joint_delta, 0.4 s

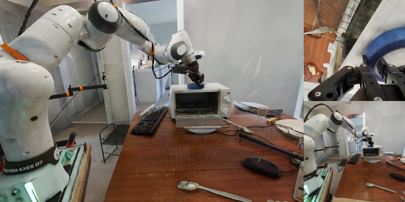R joints 47 48 -29 -72 15 140 17, 771 351 221, 42 2 -91, -6 100 0, 21. Camera 253 -460 407, 23 93 -28, 96 -26 -7

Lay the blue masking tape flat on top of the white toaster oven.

R500500500500498500500525
